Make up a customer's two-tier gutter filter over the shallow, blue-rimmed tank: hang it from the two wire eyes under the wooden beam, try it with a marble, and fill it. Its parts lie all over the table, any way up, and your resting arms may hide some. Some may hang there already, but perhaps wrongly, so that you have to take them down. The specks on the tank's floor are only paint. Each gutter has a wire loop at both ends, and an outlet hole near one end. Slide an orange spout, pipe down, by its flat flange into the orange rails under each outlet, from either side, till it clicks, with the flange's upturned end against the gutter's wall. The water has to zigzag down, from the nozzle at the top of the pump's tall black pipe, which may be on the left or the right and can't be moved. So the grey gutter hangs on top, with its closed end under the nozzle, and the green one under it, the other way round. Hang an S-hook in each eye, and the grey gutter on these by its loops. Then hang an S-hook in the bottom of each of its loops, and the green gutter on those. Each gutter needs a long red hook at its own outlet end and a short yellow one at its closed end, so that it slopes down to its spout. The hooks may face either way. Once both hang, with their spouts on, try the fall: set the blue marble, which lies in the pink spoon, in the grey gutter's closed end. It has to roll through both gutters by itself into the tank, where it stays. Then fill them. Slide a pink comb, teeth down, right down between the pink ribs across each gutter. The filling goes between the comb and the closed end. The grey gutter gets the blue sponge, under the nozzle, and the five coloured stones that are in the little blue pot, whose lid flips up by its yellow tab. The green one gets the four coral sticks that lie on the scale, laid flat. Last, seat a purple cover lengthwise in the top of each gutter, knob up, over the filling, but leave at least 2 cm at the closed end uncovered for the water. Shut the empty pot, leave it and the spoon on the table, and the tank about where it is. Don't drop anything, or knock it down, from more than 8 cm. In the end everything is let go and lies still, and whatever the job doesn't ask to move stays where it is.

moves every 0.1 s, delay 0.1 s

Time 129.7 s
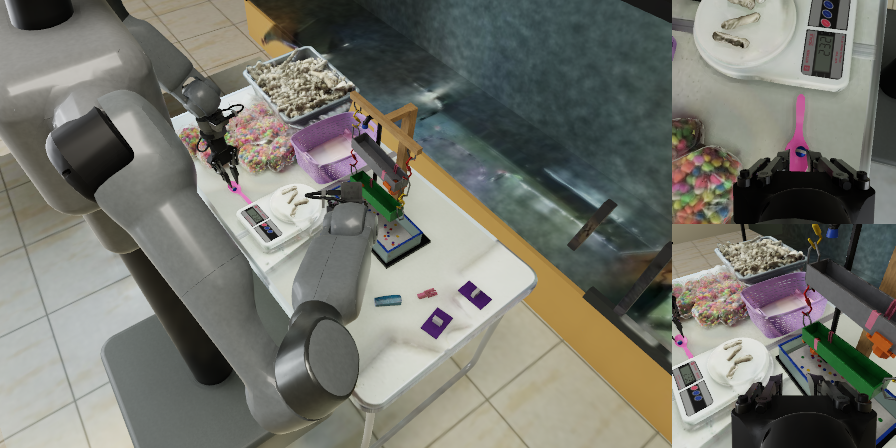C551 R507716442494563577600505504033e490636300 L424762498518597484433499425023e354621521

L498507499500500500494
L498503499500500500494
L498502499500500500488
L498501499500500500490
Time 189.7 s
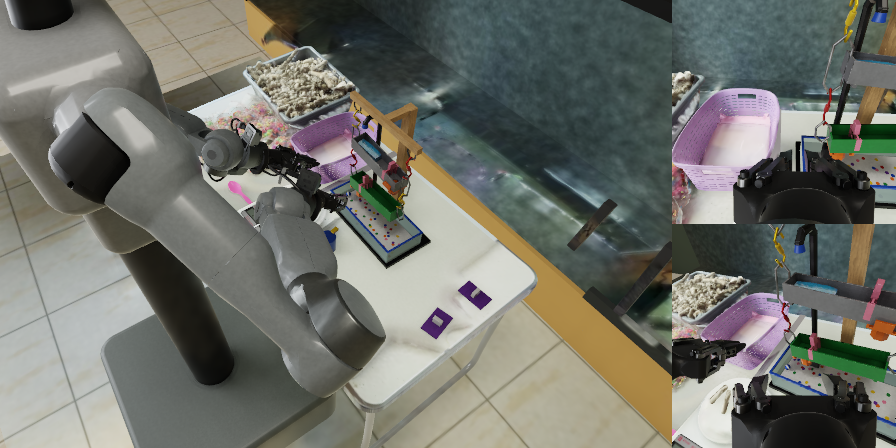C551 R499716449524558578591514462069e500636311 L490723486572553545557492418017e354663485

R498555465501478496500
R505556468501477496500
R508556472502477496500
R514553478503478495500
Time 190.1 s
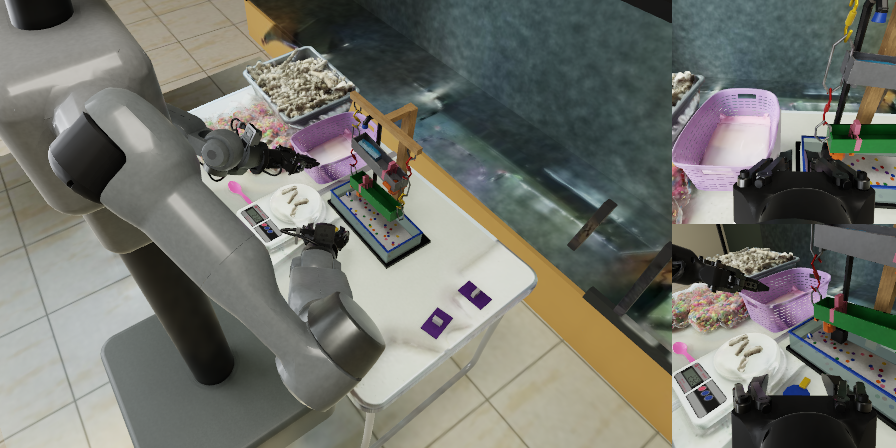C551 R497736437498553585599511496069e499632307 L490723486572553545557492418017e354663485

R513549484503479496500
R512541489502482496500
R511534492502485497500
R507524496502490498500
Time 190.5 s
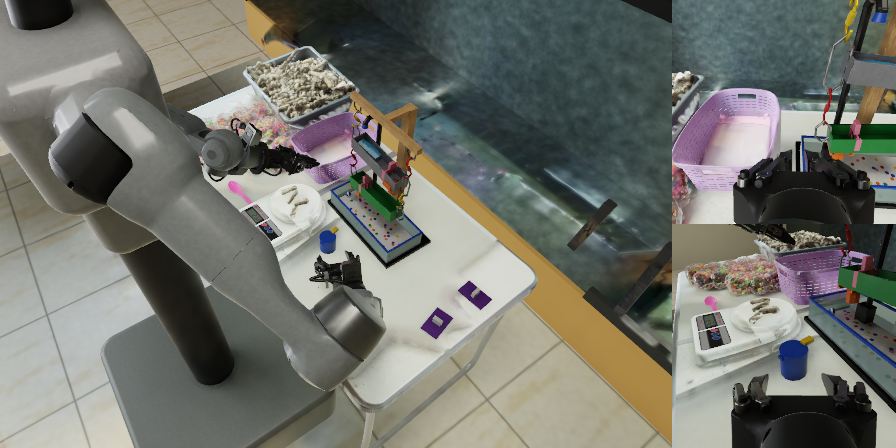C551 R500753430475550583597506525069e500639315 L490723486572553545557492418017e354663485

R507518498501493498500
R502508501500496499500
R503502503
R502499504
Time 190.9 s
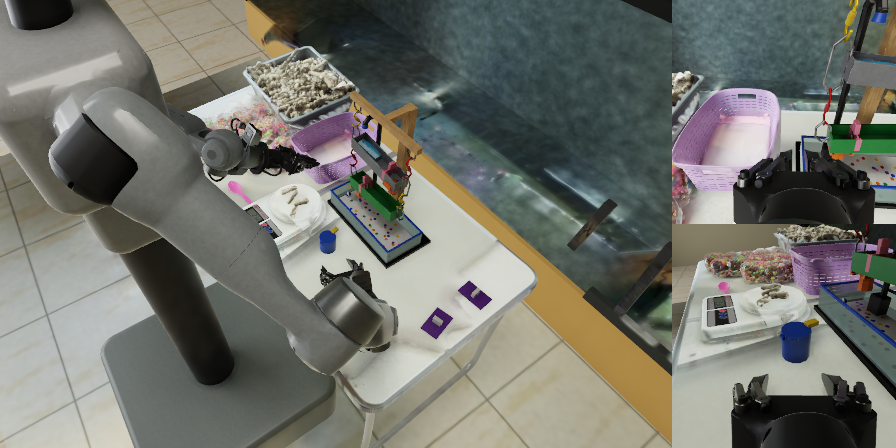C551 R501759428469549581594504534069e500644321 L490723486572553545557492418017e354663485

R502499503
R502499503
R502499502
R502499503
R502499503
R502499502
